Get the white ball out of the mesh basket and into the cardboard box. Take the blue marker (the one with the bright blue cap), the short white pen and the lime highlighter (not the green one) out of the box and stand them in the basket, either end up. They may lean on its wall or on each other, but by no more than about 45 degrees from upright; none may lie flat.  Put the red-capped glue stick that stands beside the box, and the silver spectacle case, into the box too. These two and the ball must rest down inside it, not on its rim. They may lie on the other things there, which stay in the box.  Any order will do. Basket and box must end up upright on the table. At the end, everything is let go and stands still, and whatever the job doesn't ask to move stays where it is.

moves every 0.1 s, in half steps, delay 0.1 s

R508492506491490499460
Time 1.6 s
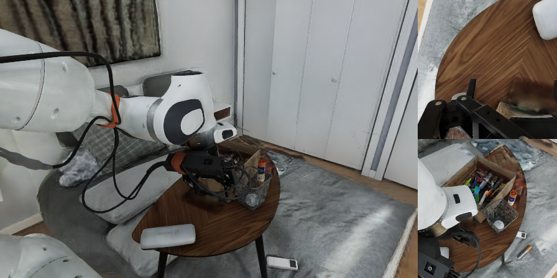C527 R495617385512599500407511534088e418519292

R515486511484482495460
R528476523470466493460
R538468530457454491461
R546466538450446491470
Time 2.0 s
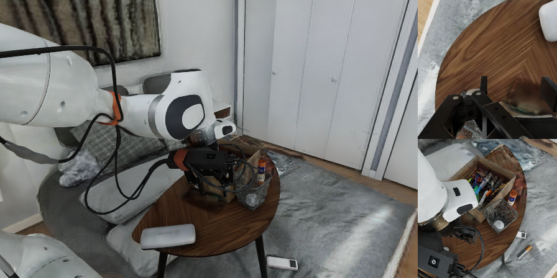C527 R497615387515599493404516521055e421518297

R553470543444442492480
R556476545444440492490
R557480544443442491500
R557486544443442491500
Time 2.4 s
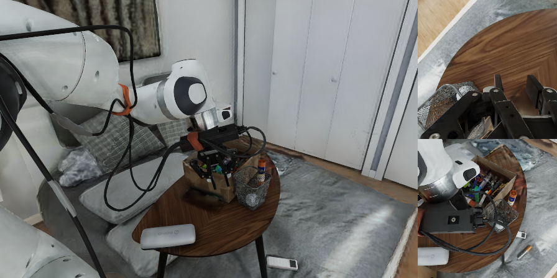C527 R503612391524594477403523492035e427516307

R556486543443442491500
R554490544443442491500
R554492544444442492500
R550496541449448492500
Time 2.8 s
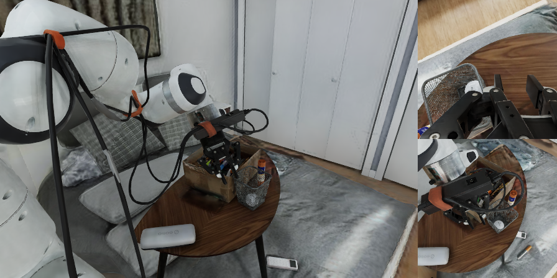C527 R510611397539584462412522458035e434517319

R545498537453454493500
R536496529463464493500
R529494521470472493500
R519490514481482496500
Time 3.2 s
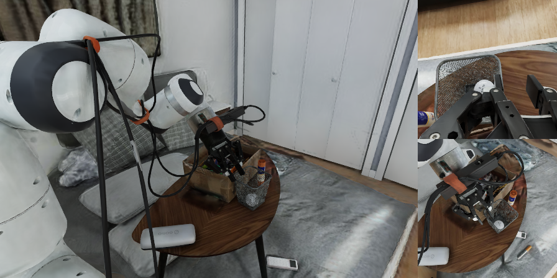C527 R516613402551574456425514436035e438518328

R513486507487490498500
R508484503491494499500
R506482502492498497500
R504484501494498498500
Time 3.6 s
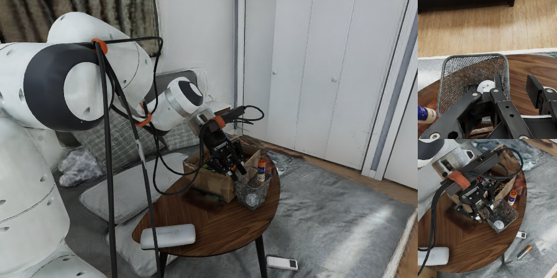C527 R517613403553572456428511431035e439519330

R504486501494498498500
R503490502
R502494501
hold
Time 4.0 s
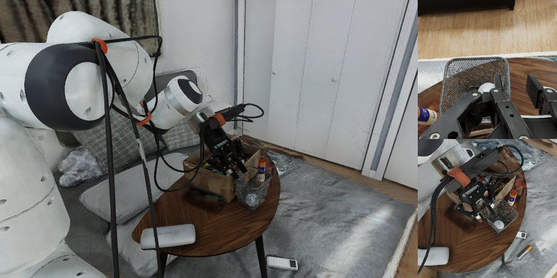C527 R518611403554571455429510431035e439519330

hold
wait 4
R506516495
R513532492
R521554485
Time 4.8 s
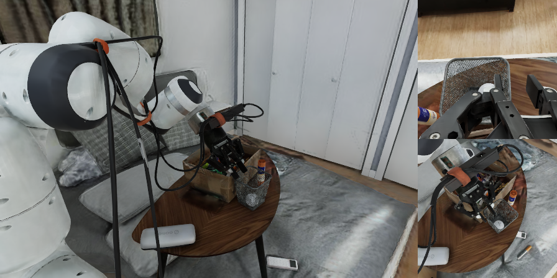C527 R518612403554570454429509430035e440519331

R528572481
R527568483
R521558488507502497500
R512538494508502499500
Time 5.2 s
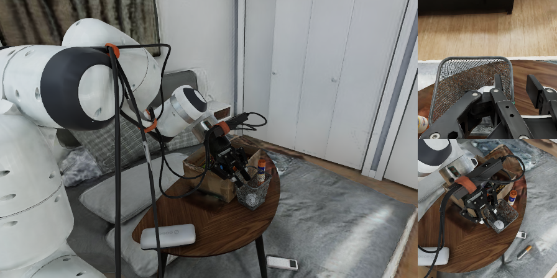C527 R521619401554569452429506430035e442520333

R506522499510502497500
R504514501511502498500
R504512501511502498500
R504512501510502497464
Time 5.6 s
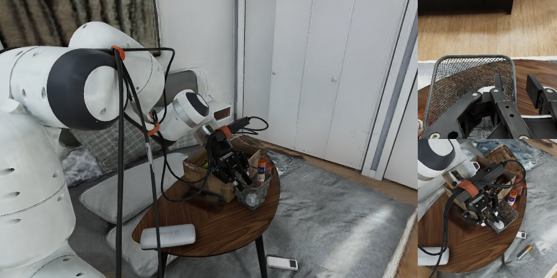C527 R521621400554569451429506430035e443521335

R504512498510502497464
R502510497508502499467
R502506494506500499477
R499500494503500500487
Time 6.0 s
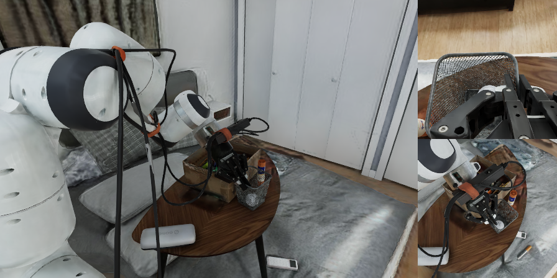C527 R522623401554570453428509431009e443521334

R498496496503500500495
R498496496500500500495
R498496499500500500495
hold
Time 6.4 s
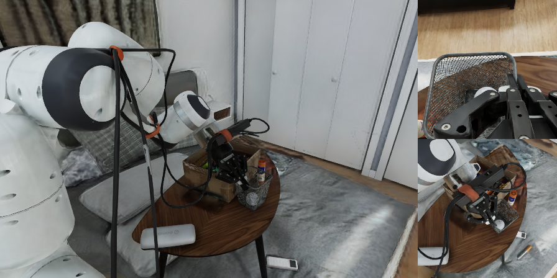C527 R522623400554570454428510431005e442520333

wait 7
R500472500
R503444500
R502394501500498503495
R502356501500498507495
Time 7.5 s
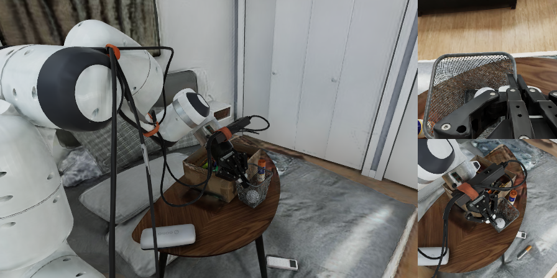C527 R523619401555571455429512431005e441520332

R489344522512496524495
R476350544525494540495
R468382565536492553495
R467412580541490559495
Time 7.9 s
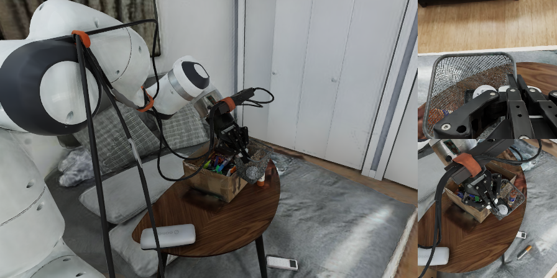C527 R522598405549579464429512430005e437518325

R468452593543488563495
R469482604543486563495
R475510613546484563495
R478530622547484561495
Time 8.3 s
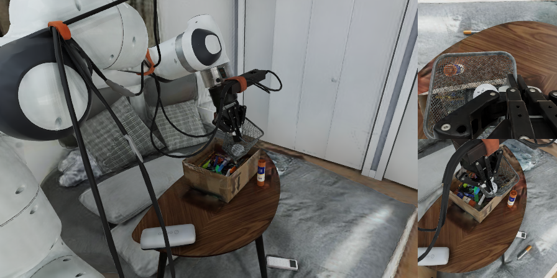C527 R516588416525596486429508430005e438517323

R482544628547484561495
R483548629548484560495
R485546620545484554495
R488540609541486549495
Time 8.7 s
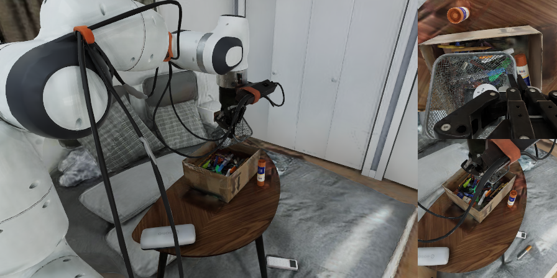C527 R511592431495599510432504427005e443519328

R492532590533488539495
R495522575528490530495
R497512555519492518495
R499506539512494511495
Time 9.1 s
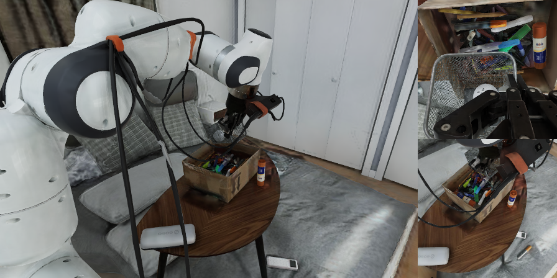C527 R509597442475594525434503425005e449521333

R499502529508496506495
R500500524506496505495
R499500522506496505495
R499502522506496505495
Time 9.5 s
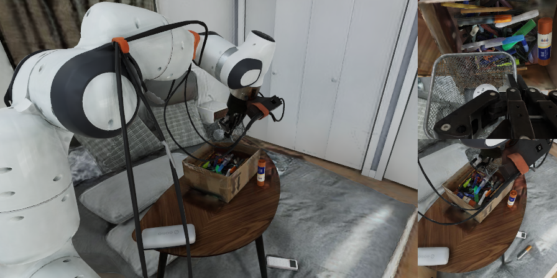C527 R509597443474593526434503425005e450522334

R500504517505496504495
R501506513
R503504507
hold
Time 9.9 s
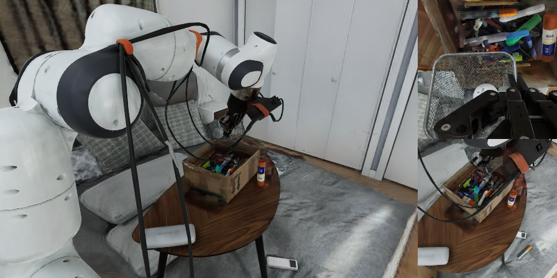C527 R509598445472592528435504424005e450523336

hold
R500496497
R498498496
R498498496
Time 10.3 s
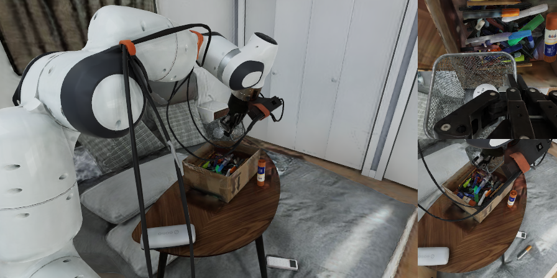C527 R510598446472592528435504424005e451523336

R496500495
R496500495
R496500495
R496500495
R496500495
R497516493504500508495
R500532493509500514495
R503560490517500527495
R509584487524500535495
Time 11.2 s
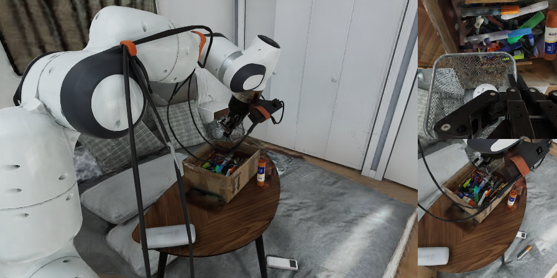C527 R509599446468590531435503424005e452523336

R515592489528500540495
R517594490528500543495
R513576492526498539495
R508556496525496538495
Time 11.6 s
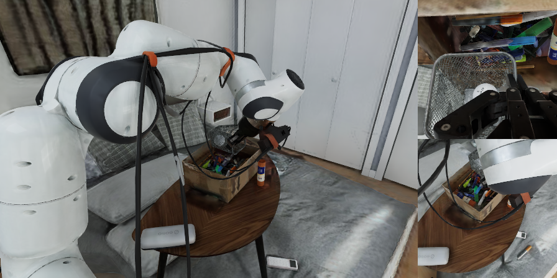C527 R511611444452576543434501425005e457526338

R504534498521496532495
R503518500521496530495
R503506500517496527495
R503500502517496525495
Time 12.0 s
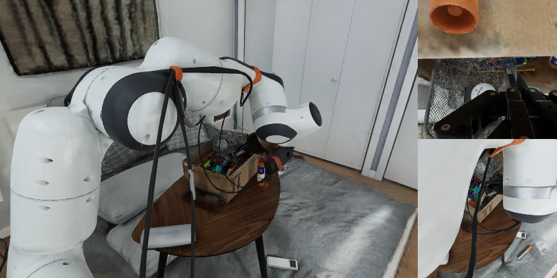C527 R513618442441562552434499425005e464530340

R503500502514496522495
R503502502512496518495
R502502504508496513495
R499502504503496510495
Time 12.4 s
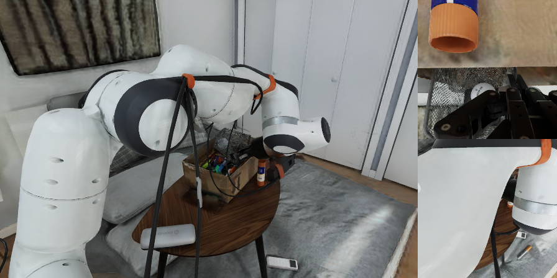C527 R514618442436553556433499425005e468532341

R496500505501494506495
R495498506501494506495
R494498505499496504495
R496502505
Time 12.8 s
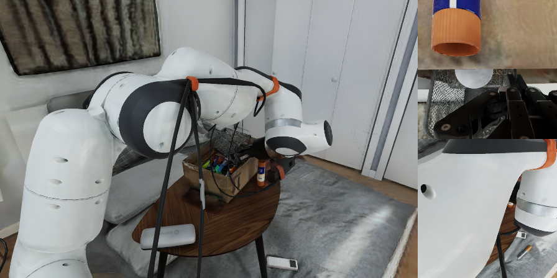C527 R514617442434551556434498425005e469533341

R499504502
R500504500
hold
hold
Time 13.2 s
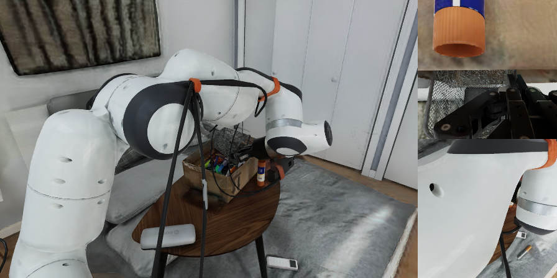C527 R513618443433550555435498424005e470534342

hold
hold
hold
hold
R494488501493500490495
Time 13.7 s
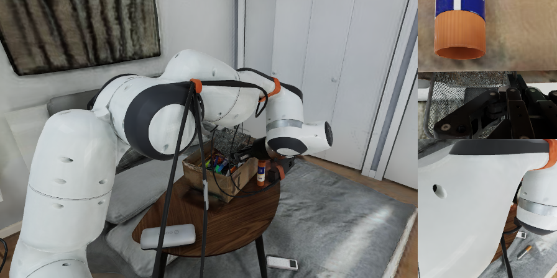C527 R514618443433550555435497424005e470534342

R490476503485500477495
R484454508472498457495
R479434512461500442495
R476412512454500430495
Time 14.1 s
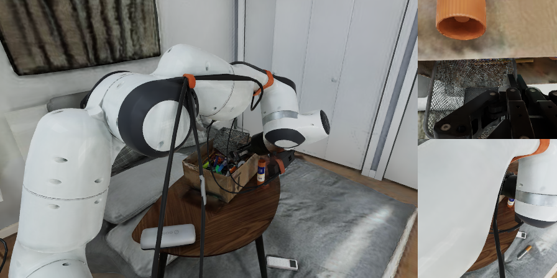C527 R513615443437559550436497423005e467532341

R476400510455502426495
R489406487455504426495
R501416468455506426495
R520436438454510430495
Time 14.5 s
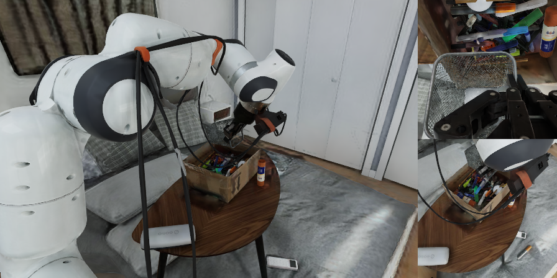C527 R509601444462587530436499423005e454524337

R531448419454510430495
R538456404455512433495
R536462393454510434495
R527472384451510438495
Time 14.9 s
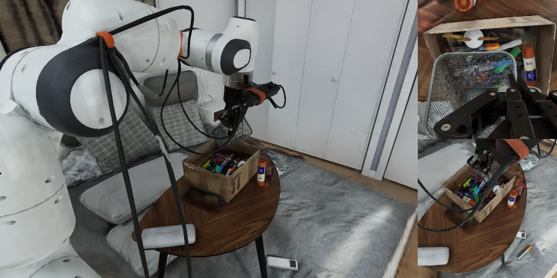C527 R514592433496600507433502426005e446520331

R524480382450510436495
R522500385450510436495
R521516389450508436495
R520548394451508438495
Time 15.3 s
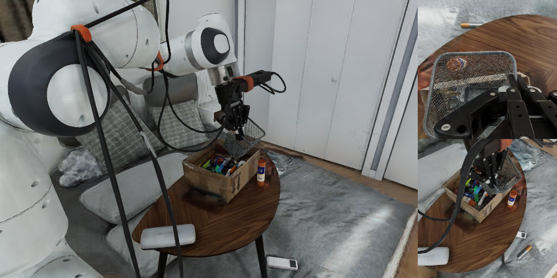C527 R519589416526594480429504430005e441518327

R519572398451506438495
R513598421462502450495
R505614442471500464495
R499620470485496479495
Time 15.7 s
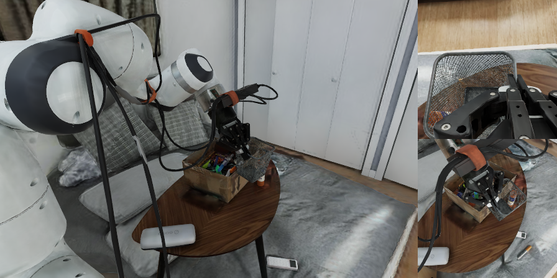C527 R522599402548576456427508433005e439518327

R500620493494494488495
R501602506500492493495
R503584510502492494495
R502558511504492495495
